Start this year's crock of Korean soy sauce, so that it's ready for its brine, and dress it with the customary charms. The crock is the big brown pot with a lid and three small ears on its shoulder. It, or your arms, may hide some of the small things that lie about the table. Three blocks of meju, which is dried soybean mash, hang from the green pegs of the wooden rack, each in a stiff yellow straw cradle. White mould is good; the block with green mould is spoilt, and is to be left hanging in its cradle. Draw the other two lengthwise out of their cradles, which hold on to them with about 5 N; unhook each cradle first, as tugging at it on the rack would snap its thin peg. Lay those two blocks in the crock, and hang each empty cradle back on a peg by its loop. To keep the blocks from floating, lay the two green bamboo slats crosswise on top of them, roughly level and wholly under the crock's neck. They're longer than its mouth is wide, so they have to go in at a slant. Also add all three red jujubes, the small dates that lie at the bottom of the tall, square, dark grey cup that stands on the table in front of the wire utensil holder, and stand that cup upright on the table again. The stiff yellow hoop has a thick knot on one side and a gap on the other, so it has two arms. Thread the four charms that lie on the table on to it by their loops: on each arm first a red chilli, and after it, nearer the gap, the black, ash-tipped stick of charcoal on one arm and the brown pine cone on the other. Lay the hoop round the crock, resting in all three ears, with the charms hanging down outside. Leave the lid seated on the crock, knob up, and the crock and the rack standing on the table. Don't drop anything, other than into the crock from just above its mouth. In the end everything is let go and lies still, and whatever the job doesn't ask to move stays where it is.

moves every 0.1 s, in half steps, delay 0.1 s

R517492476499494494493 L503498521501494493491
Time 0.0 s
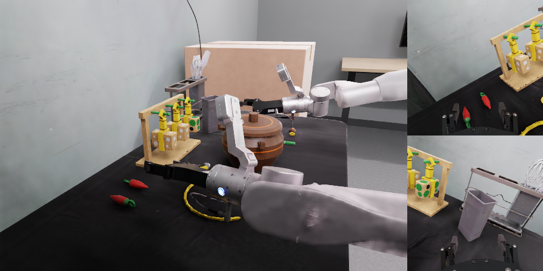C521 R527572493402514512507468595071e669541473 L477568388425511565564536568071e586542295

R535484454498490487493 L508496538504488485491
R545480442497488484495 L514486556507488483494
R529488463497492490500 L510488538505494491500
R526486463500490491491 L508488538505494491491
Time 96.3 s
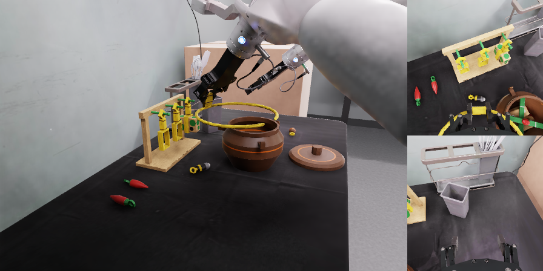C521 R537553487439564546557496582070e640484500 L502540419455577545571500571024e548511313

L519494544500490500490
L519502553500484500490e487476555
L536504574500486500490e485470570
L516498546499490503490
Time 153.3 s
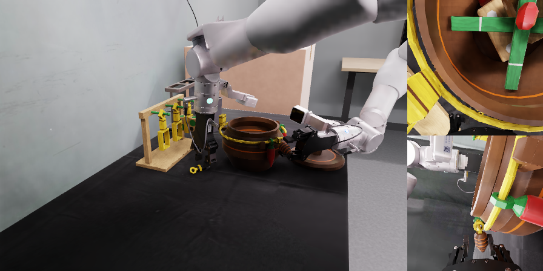C521 R545569407410495457485597521033e653531484 L499586423494599511556512418030e550493359

R544508521513494500500 L500526500498500501470
R531508514526486503500 L499510498498500501470
R513500509533482504500 L497500499500500500480
R504500507535482503500 L496500497500500500484
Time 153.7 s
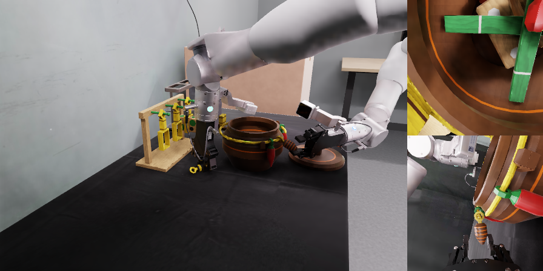C521 R552570409413499451482593531033e657527488 L499590423494599510556512418017e552497361

R504496507533482504500 L499500498500500500484
R506496513534482506500 L500500500498500501484
R512496519536482505506
R514494524535484503506
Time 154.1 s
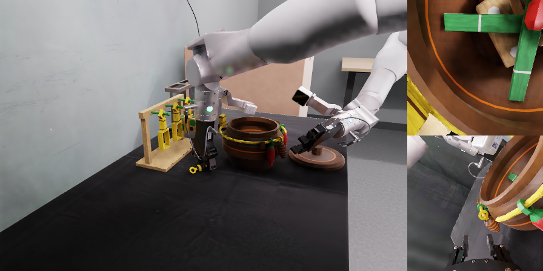C521 R553570410419509442475585547033e656520493 L499590423494599510556512418017e552497362

R520490531535484503505
R525490532534482506500
R527492536534482506500e532458520
R528496538535484503500
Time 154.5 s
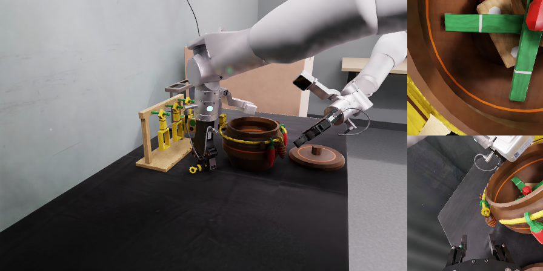C521 R558569415428523435464568564039e659509499 L499590423494599510556512418017e552497362

R526496539535484503500
R526498539533482504500
R528506539533482504500
R529510541534484506500
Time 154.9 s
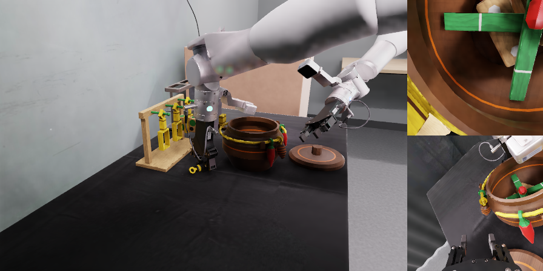C521 R564569422436538434454550573039e665502501 L499590423494599510556511418017e552497362

R530510539536484505500
R528510535535484503500
R525508532533482504500
R522508531530484503500
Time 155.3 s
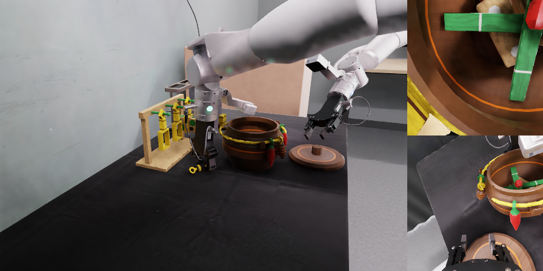C521 R570571428443552437443529577039e669496502 L499590423494599510556511418017e552497362

R512504521519490502500
R512502516519492502500
R515506517521490503500
R512502516521490501500
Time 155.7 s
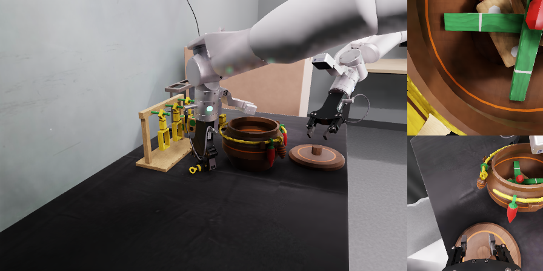C521 R573572432447561442436516575039e671494503 L499590423494599509556511418017e552497362

R508502512512494501500
R507500510510494502500
R511504513514492502500
R511504513518492500500
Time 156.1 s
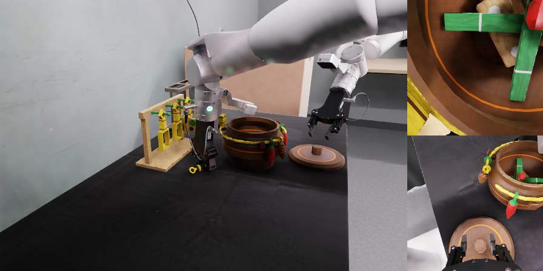C521 R575573434449566445431507572039e672492503 L499590423494599509556511418017e552497362

R511504513518492500500
R507500510510494502500
R503500505
R500500504
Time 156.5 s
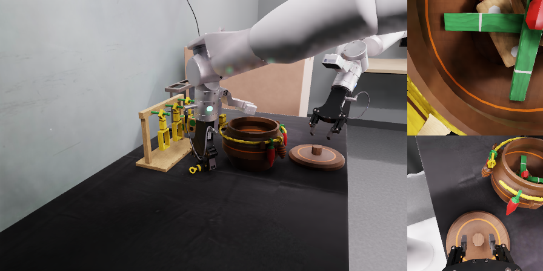C521 R576573436451571449428500569039e673491503 L499590423494599509556511418017e552497362

R500502504
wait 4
L502470499503502501490
L502440499
L496402500510510506490
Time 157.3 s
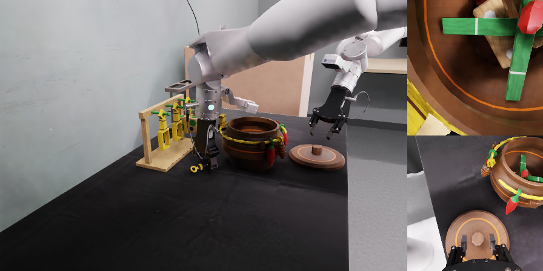C521 R576573436451571449428500569039e673491503 L499587423494599510555512417017e550494358

L495384503516516510490
L500376500521522512490
L503376501521522512490
L529392499522524514490
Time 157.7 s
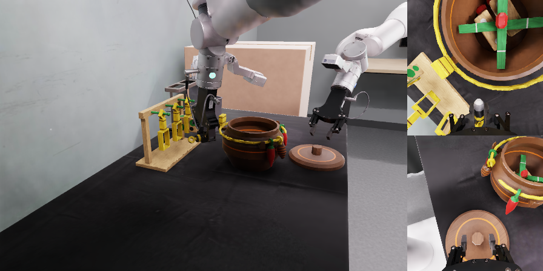C521 R576573436451571449428500569039e673491503 L500566423489597521544524413017e543478343

L548406503525526514490
L568440498521524512490
L571464499519520511490
L572482498515518508490e502502437
